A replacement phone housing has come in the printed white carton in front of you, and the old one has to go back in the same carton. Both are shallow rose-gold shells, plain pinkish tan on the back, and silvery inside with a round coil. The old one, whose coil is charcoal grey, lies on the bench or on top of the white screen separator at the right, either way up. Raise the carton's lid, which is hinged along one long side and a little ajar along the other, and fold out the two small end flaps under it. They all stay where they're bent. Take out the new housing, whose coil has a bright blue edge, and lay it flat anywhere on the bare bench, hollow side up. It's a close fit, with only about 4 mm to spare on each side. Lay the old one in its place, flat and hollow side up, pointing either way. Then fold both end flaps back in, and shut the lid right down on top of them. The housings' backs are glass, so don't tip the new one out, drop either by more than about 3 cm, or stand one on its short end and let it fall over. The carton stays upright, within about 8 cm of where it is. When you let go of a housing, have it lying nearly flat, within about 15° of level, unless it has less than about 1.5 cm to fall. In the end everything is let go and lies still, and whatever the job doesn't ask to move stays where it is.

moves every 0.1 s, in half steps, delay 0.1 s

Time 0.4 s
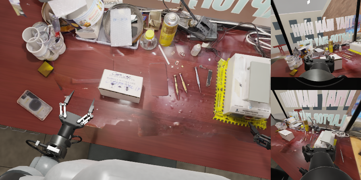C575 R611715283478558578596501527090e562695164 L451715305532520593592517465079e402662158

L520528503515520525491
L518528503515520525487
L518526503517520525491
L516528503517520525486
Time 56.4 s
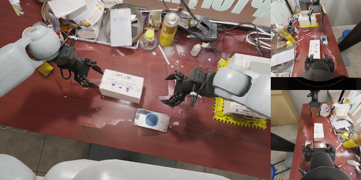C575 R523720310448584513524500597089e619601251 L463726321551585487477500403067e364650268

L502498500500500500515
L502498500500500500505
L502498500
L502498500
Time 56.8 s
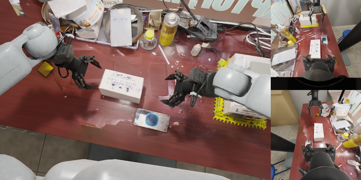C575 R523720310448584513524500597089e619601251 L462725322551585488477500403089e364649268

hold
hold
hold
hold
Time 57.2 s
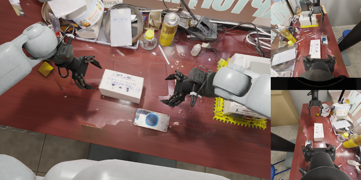C575 R523720310448584513524500597089e619601251 L462725322552585488477500403089e364649268

hold
hold
hold
hold
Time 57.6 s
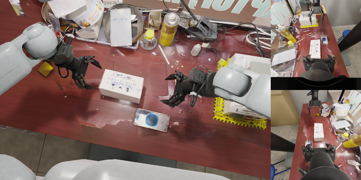C575 R523720310448584513524500597089e619601251 L462725322552585488477500403089e364649268

hold
hold
hold
hold
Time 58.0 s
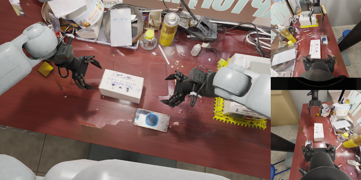C575 R523720310448584513524500597089e619601251 L462725322552585488477500403089e364649268

done
